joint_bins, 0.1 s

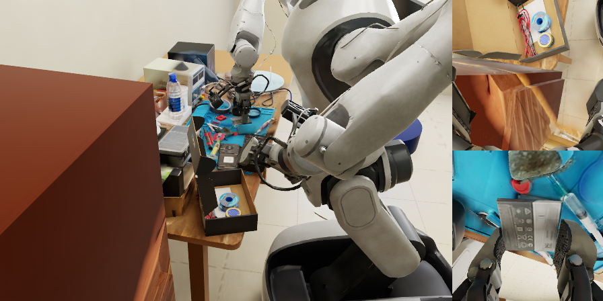R joints -132 31 103 -137 31 42 28, 210 -268 60, 0 1 -100, 21 -98 -1, 53. L joints 51 43 -22 -128 82 -16 52, 213 323 261, 28 -71 -64, -86 11 -50, 120. Camera 349 1063 786, -5 -84 -54, -100 6 0

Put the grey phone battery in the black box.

124 138 134 131 125 121 132 73 128 128 128 128 128 128 128 255
